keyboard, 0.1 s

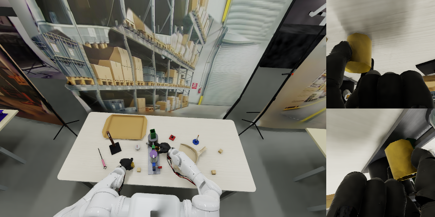R -10 1206 568, -84 54 -7, 8 0 -100, 37, tips 8 -113 206, 12 -162 200, -3 -123 128, 10 -123 116, 29 -121 107. L -233 1220 434, 45 88 12, -26 1 96, 36, tips -8 121 222, -7 165 205, -14 122 126, 0 125 114, 14 123 106. Camera 1255, 2 75 66, 100 -3 0

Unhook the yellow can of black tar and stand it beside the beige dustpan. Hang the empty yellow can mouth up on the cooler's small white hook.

R> d1 r1 x6 L> r11 s1 x5
